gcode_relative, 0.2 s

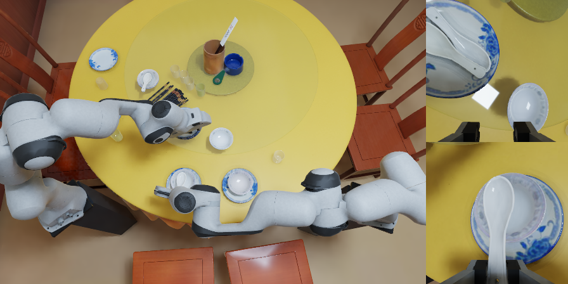R 14 163 104, 28 23 -93, -19 -94 -29, 16. L 287 97 181, 16 -33 -93, 20 -91 36, 29. Camera -225 -5 1264, 39 2 -92, 1 -100 -1

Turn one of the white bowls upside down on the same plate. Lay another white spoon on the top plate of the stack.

T1 G91 G1 X0.0 Y0.0 Z0.0 A0.0 B0.0 C0.0 S2.0
T2 G91 G1 X4.6 Y24.0 Z6.6 A1.9 B-0.2 C-1.0 S30.9
